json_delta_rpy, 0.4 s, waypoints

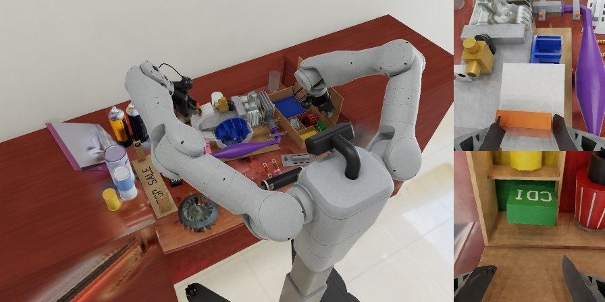R 418 -350 120, -5 -42 -90, 100 -3 -4, 52. L 535 159 282, 5 -65 -76, -99 9 -14, 37. Camera -363 525 1178, 57 -31 -76, -48 -88 0

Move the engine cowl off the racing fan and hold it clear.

{"right": {"position": {"x": -0.1, "y": 0.2, "z": -0.1}}, "left": {"position": {"x": 1.6, "y": 7.2, "z": -2.7}, "rotation": {"roll": -0.5, "pitch": -0.2, "yaw": 0.0}, "grip": 0.36}}
